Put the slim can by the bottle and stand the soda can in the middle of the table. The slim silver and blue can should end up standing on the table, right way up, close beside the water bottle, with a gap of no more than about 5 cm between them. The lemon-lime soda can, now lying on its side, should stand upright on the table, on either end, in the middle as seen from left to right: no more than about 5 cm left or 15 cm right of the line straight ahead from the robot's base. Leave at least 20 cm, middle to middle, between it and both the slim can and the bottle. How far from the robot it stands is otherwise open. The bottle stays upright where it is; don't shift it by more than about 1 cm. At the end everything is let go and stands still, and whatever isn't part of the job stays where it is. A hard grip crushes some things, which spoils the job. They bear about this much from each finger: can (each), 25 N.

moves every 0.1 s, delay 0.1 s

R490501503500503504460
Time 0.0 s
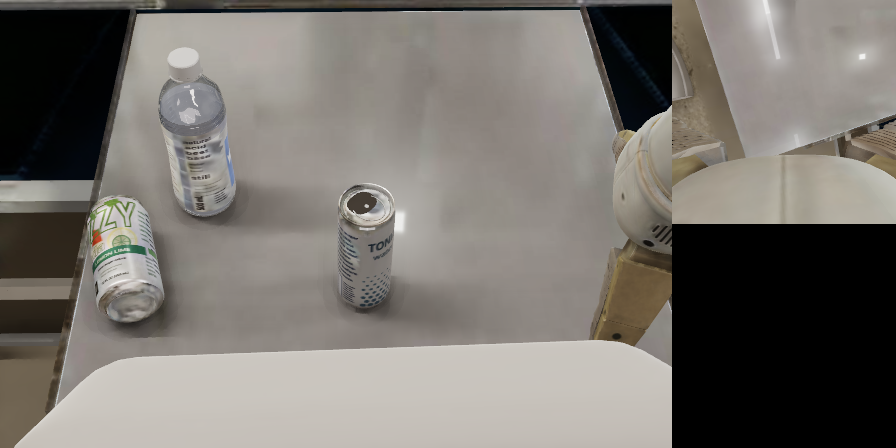C550 R554648365483595528477524406173e558612257

R481501507500506508460
R467503511501510513461
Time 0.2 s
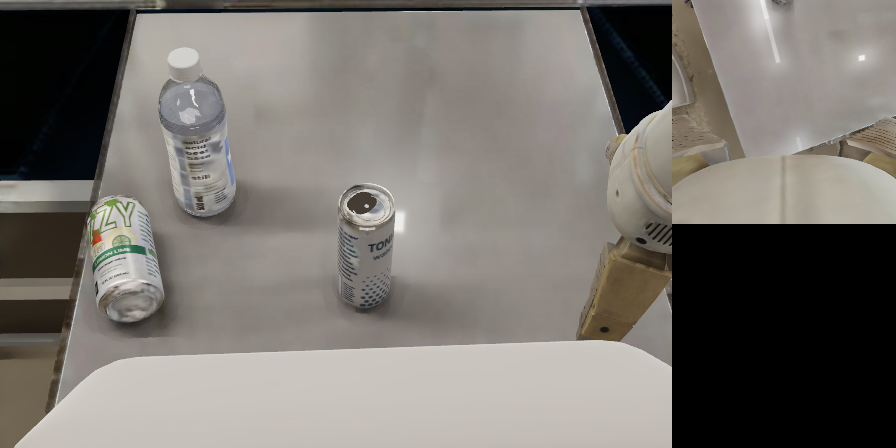C550 R551648366480594529473523407150e558612257

R457504514501513517480
R450504515500515520492
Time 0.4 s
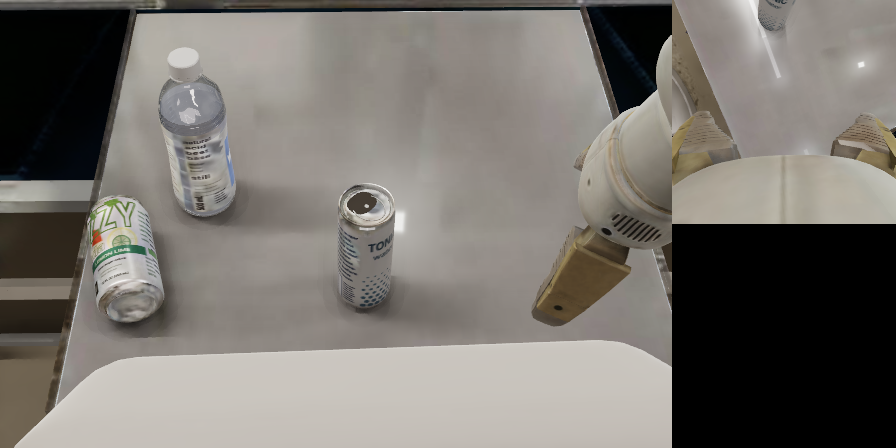C550 R543649369472591532462520410125e558612257

R446503517501518522500
R451503515501515519500
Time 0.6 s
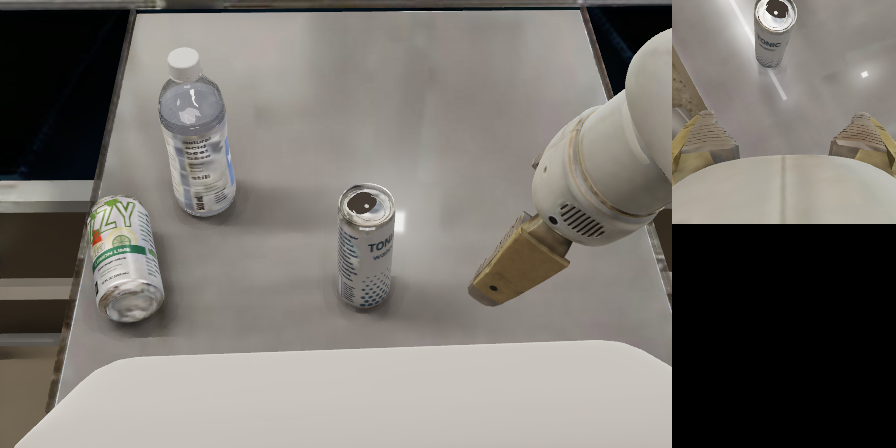C550 R532649373462585537448513416121e558612257

R459503511501512516500
R470502508500509511500
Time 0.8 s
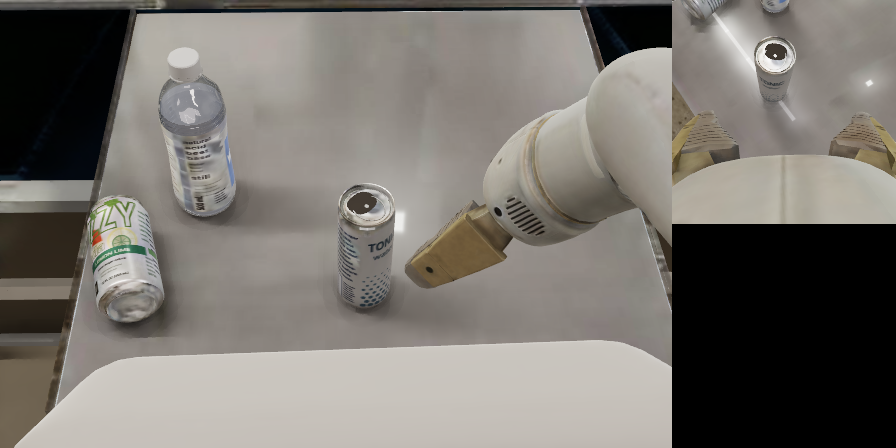C550 R522650376455579542438506422121e557612256

R480502505500506507500
R489501503500503504500
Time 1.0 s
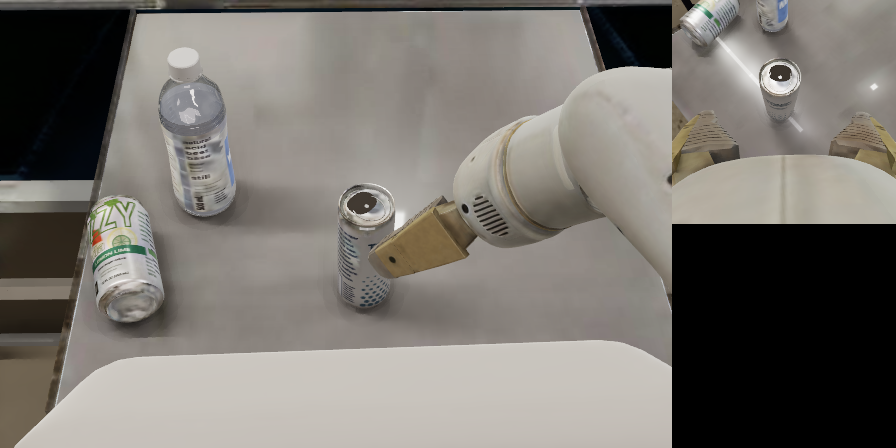C550 R517650378452576545433502426121e557612256

R497501499
hold
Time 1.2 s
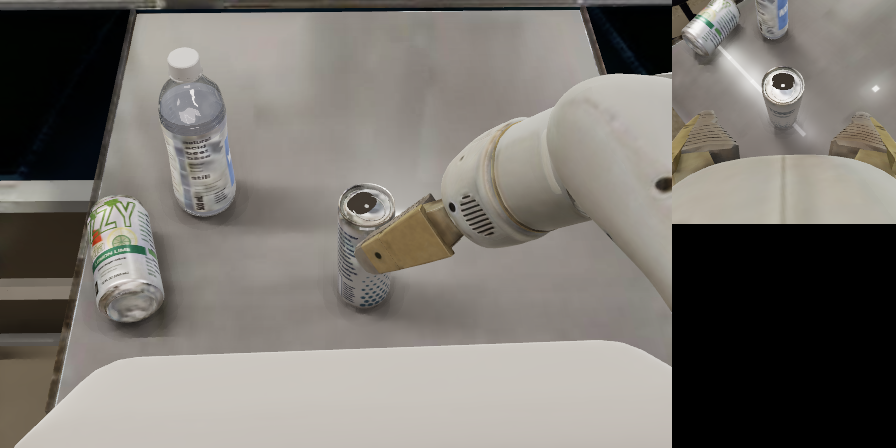C550 R515650379452575546432500427121e557612256

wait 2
R496508504
R492515508
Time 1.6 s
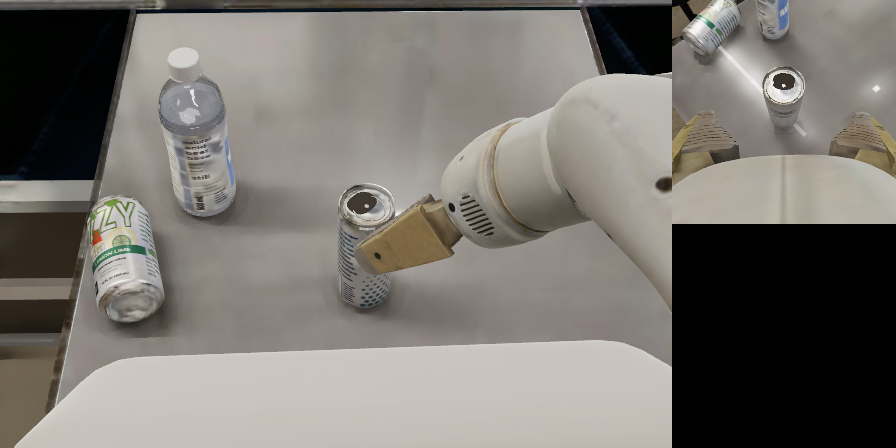C550 R515650379451575546431500427121e557612256

R484528513
R479536517
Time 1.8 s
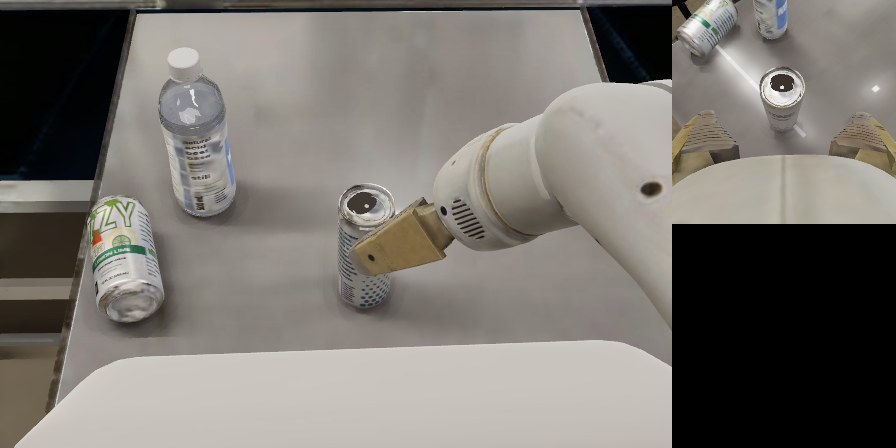C550 R513654381452574546431500428121e557612257

R481533514
R485526511
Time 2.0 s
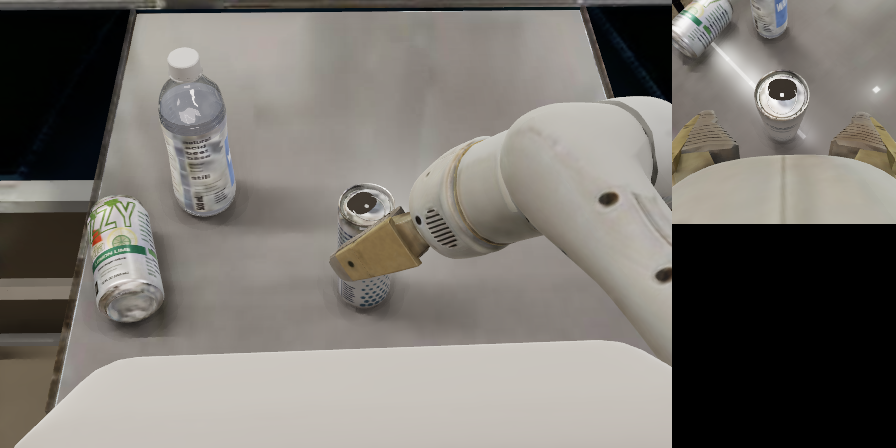C550 R510661384452574546431500428121e557612261

R490517508
R492513506
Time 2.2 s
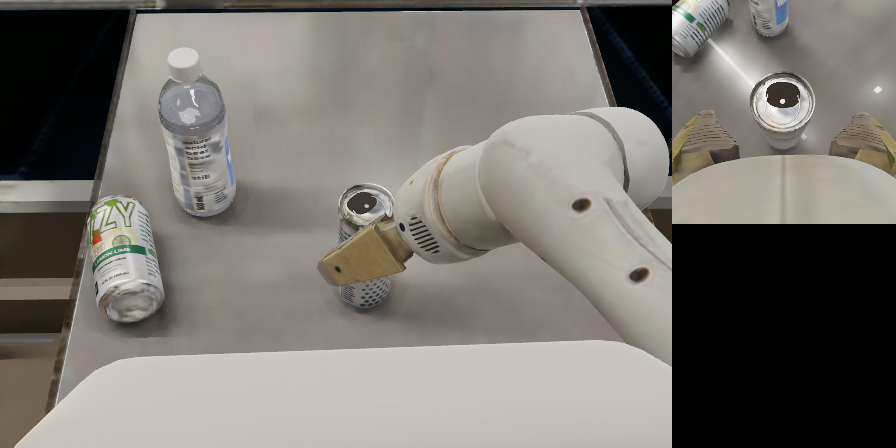C550 R507665386452575546431500427121e557613263

R495507503
R497504501
